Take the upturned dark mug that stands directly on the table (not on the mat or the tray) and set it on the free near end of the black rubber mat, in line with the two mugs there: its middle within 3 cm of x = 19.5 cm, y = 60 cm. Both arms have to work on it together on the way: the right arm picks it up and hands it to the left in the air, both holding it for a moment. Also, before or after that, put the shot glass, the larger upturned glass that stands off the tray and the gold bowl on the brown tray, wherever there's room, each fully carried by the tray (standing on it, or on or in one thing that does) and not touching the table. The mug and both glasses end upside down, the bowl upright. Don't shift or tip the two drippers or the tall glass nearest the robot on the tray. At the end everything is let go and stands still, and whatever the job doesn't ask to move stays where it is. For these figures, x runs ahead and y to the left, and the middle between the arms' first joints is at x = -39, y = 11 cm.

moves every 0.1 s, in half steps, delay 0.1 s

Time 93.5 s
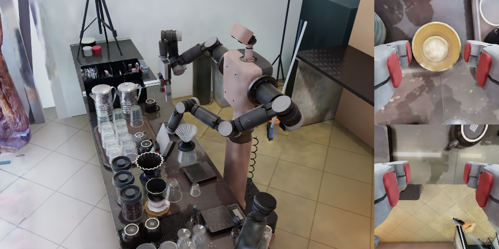C534 R469780746500600504467497594104e484726771 L457810599462593499476491597106e550728576

hold
hold
hold
hold
hold
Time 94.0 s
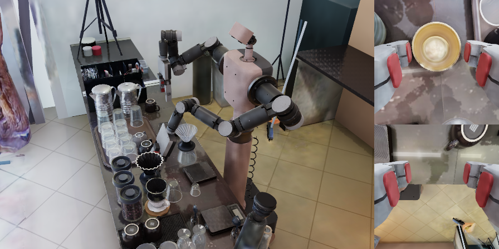C534 R469780746500600504467497594105e484726771 L457810599462593499476491597106e550728576

hold
hold
hold
hold
hold
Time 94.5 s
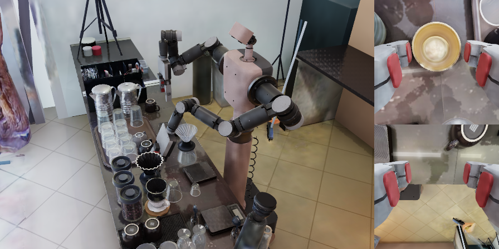C534 R469780746500600504467497594105e484726771 L457810599462593499476491597106e550728576

hold
hold
hold
hold
hold
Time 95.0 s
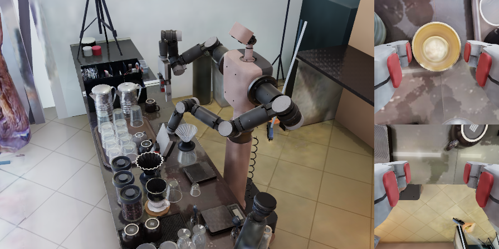C534 R469780746500600504467497594104e484726771 L457810599462593499476491597106e550728576

hold
hold
hold
hold
hold
hold
